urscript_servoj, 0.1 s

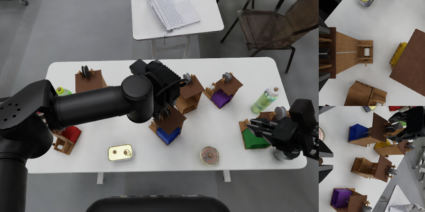R joints 43 -61 -39 -136 -49 42 32, 364 -295 271, 51 57 -64, 75 -66 0, 13. L joints -76 19 -90 -94 170 -29 85, 446 -16 212, -2 -2 -100, 69 -72 0, 62. Camera 147 -11 875, 43 2 -90, 0 -100 -2
servoj([0.7547, -1.0691, -0.6762, -2.3691, -0.8612, 0.7380, 0.5522]) # right
rq_move(224) # right
servoj([-1.3349, 0.3352, -1.5722, -1.6479, 2.9585, -0.5114, 1.4880]) # left
rq_move(107) # left

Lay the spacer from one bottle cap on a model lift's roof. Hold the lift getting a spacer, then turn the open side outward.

servoj([0.6685, -1.1285, -0.5495, -2.4038, -0.9362, 0.7551, 0.4158]) # right
rq_move(255) # right
servoj([-1.3224, 0.3323, -1.5720, -1.6360, 2.9589, -0.5072, 1.4767]) # left
rq_move(206) # left
